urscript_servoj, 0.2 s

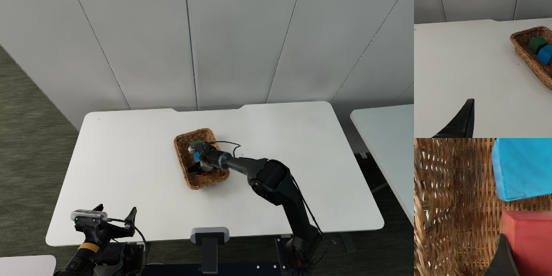R joints 47 125 -86 -15 44 39, 342 2 63, 24 6 -97, 26 -96 1, 49. L joints -3 -2 -29 -7 63 4, 106 280 293, 86 -14 -49, -15 -99 2, 101. Camera -91 -4 980, 54 0 -84, -4 -100 -2
servoj([0.8193, 2.1752, -1.4950, -0.2532, 0.7641, 0.6824]) # right
rq_move(131) # right
servoj([-0.0442, -0.0278, -0.5042, -0.1204, 1.0989, 0.0698]) # left
rq_move(0) # left

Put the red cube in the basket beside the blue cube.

servoj([0.8280, 2.1891, -1.4785, -0.2636, 0.7241, 0.6912]) # right
rq_move(239) # right
